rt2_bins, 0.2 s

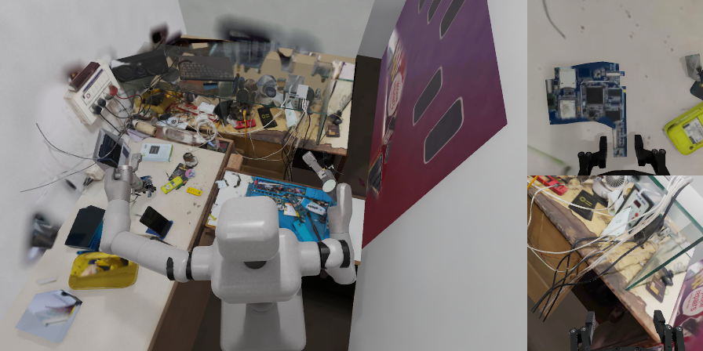R 511 -305 172, 89 8 -44, 34 -77 54, 70. L 471 541 27, 21 1 -98, 8 -100 1, 34. Camera -193 -19 1330, 48 -2 -88, -6 -100 -1

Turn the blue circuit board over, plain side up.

0 128 128 128 128 128 128 0 128 129 126 128 128 128 125
